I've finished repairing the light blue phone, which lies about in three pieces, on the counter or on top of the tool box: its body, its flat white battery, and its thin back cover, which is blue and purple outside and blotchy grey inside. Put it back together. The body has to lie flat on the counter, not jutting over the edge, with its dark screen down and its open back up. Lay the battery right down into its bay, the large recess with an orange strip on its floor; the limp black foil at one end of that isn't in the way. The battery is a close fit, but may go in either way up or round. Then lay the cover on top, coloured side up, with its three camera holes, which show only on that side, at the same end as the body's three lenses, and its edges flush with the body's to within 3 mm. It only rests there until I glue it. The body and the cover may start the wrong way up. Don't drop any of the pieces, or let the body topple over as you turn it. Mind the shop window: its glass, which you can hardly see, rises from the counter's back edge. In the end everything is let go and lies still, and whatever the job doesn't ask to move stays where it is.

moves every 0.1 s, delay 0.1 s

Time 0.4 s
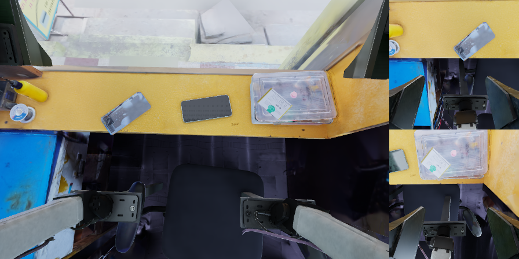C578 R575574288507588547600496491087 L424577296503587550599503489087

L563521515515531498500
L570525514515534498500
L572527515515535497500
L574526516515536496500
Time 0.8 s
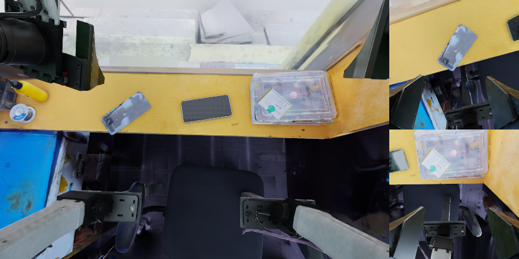C578 R575574288507588547600496491087 L442590298519585549592503460087

L574526515515536495500
L575527514515537494500
L576529514515537494500
L576534513513538494500
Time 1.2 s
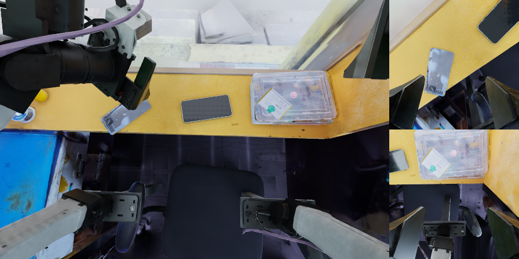C578 R575574288507588547600496491087 L464604300537581545572505430087

L576537512512538494500
L574540508510537494500
L571541505508536494500
L562542502506532496500
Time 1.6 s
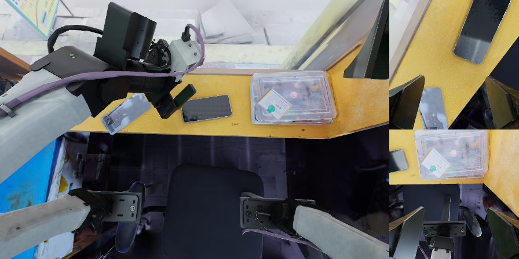C578 R575574288507588547600496491087 L484620302552579531543507410087

L553543500503528497500
L539537499501522498500
L529530499500516499500
L520515501501511498500
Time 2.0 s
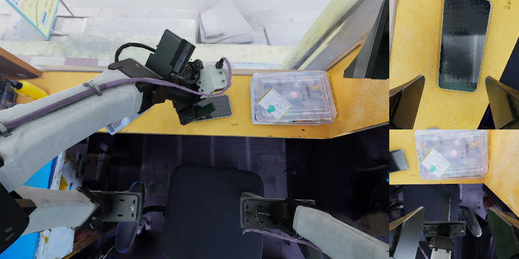C578 R575574288507588547600496491087 L497637301556581516520505402087

L517505503502508496500
L515496505502506495500
L514494504502505495500
L512494503501505496500
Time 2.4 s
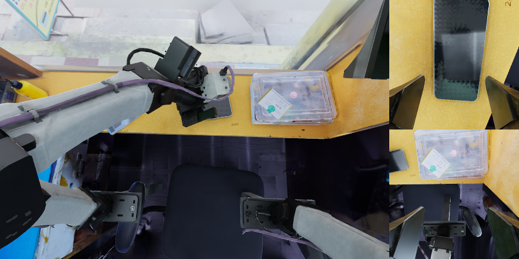C578 R575574288507588547600496491087 L498641301555582513516505401087

L512494503501505496500
L512494503501504496500
L511495502501504496500
L509496501501504497500
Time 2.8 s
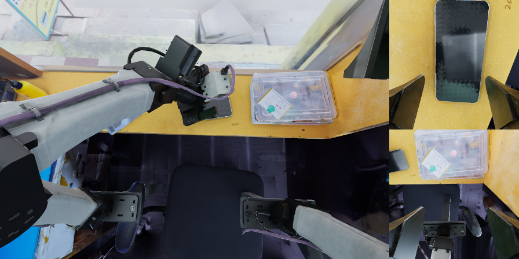C578 R575574288507588547600496491087 L499641302557581513515505401087

L506497500501503498500
L504498500
L502499500
hold
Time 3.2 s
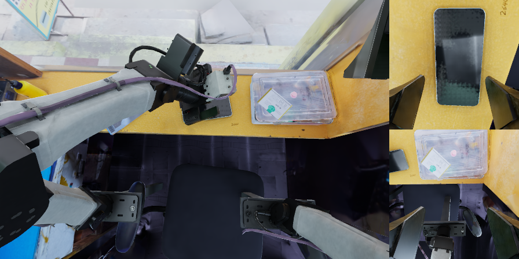C578 R575574288507588547600496491087 L501640302559580512512506401087

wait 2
L501503500499499501500
L502505500
L503510499497499502500
L501512498496499502500
L500510499497499502500
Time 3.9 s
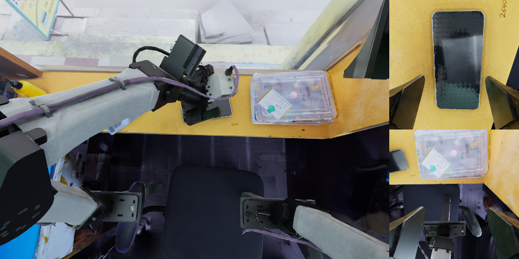C578 R575574288507588547600496491087 L502642302558580510511505401087

L499509498497498502500
L498508498497498502500
L498508498497498502500
L497508498497498502500
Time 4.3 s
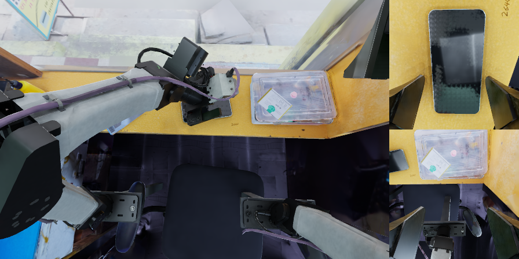C578 R575574288507588547600496491087 L503644302557582509510503401087

L497508497497498502500
L497505498497498502500
L498504498498498501500
L498502498
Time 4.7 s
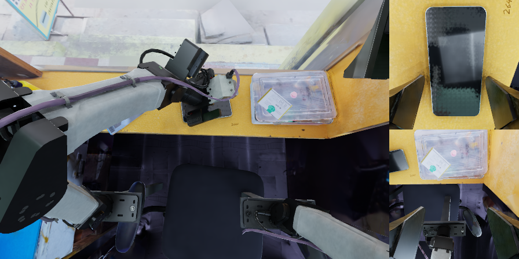C578 R575574288507588547600496491087 L502646302557582508510502401087

L497502498
L497502498
L497502497
L497502498
L497502498
L497502498
L497502498
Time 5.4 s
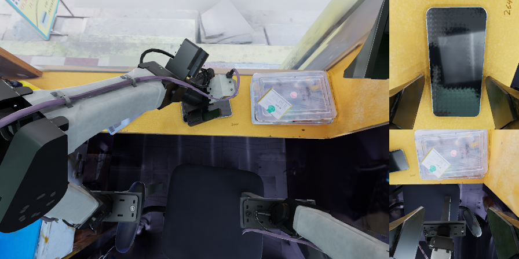C578 R575574288507588547600496491087 L503646302557582508511502401087

L497502498
L497502498
L498502498
L497502498
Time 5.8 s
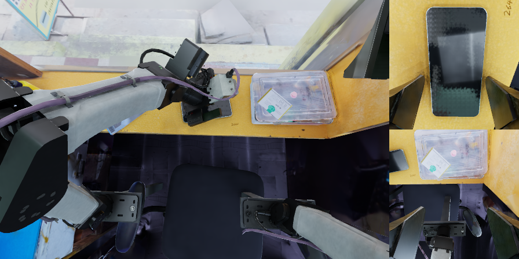C578 R575574288507588547600496491087 L503646302557582508512501401087

L498502498
L498502498
hold
hold
hold
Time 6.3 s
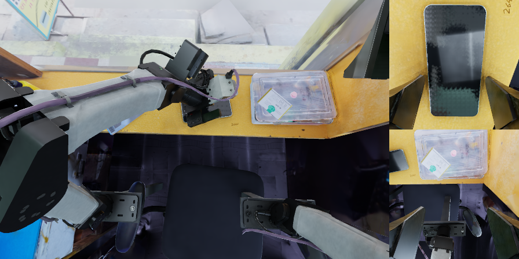C578 R575574288508588547600496491087 L502647301556582507512501401087

hold
hold
R496496513508502505500 L499500501500500501460
R493492525515505509500 L499500500500500501460
R486494531521509516500 L500499501500500501460
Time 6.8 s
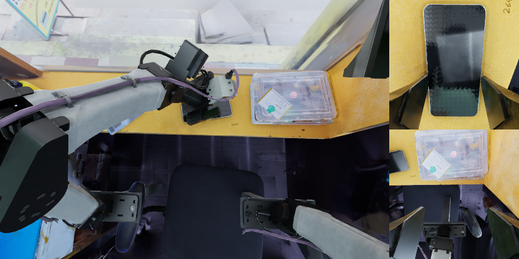C578 R575574289507587548600497491087 L502647301556582507512500401075

R482493530525512521500 L499499501500500501460
R478495524526515527500 L501494502501499499460
R476495523528516530500 L503488504502499498490
R474497523527516534500 L508473508504494493490
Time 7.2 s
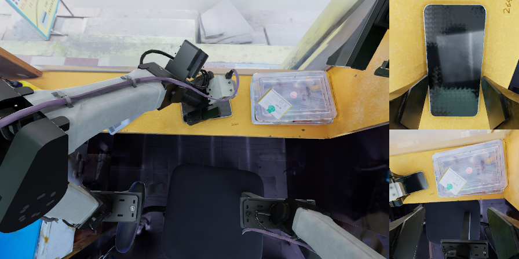C578 R570580294498580561596518479087 L502647301556582507512500401075

R474496525527515535500 L513458513506490488490
R474494526527513537500 L520444515505483481490
R474492525527511538500 L526433517505477475490
R474491523526508538500 L529436514499471470490
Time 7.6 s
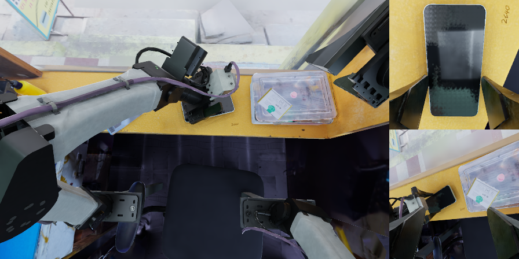C578 R561589298486566574580551469087 L504641302560579513523499403075

R474490521526505538500 L529443510493468467490
R473490517524501537500 L529450506487468465490
R472490514522498536500 L530449506485468463490
R477488512520495533500 L531444507484470460490
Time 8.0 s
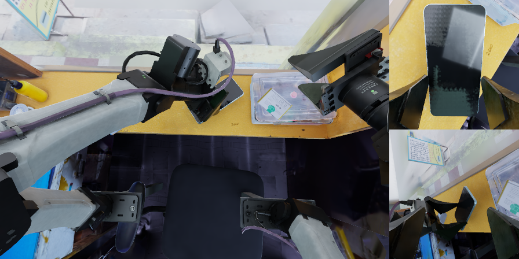C578 R551598302473547584552580471087 L509633300570567526550480416075

R483488510519493531500 L531438507484471457490
R492495509515494528500 L530434507483473455490
R498505507509496526500 L529432506483475453490
R494510504504495522500 L528430505483479451490
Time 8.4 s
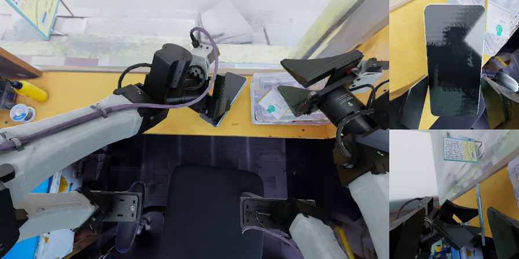C578 R546604304461531587524594478087 L515628298577552536563446443075

R488511502501494519500 L526428503482481450490
R481505500501492514500 L523426503482484449490
R476501498501491510500 L522426502481486449490
R475494497503490506500 L519434500480488451490
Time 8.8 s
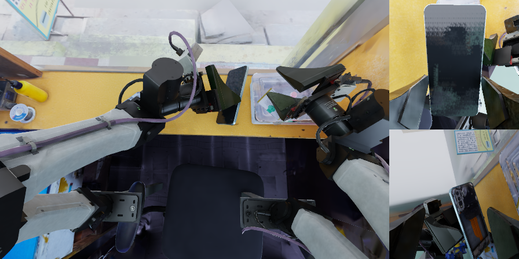C578 R544612305454527584507596473087 L522619296584533543546415475075

R477492496503491504500 L517446499478491454490
R485493497503493503500 L514464497478494462490
R489495497502495502500 L512473497479496467490
R492496497502496502500 L509474498486497474490
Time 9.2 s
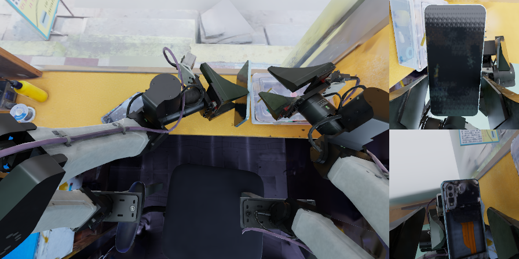C578 R539611304449525582505596474087 L528613294587517546517402505075

R492496497501496502500 L507474498492498480490
R493496497501496501500 L504472500499498484490
R493497497501496501500 L502473502503498487490
R494497498501497501500 L501476502505499490490
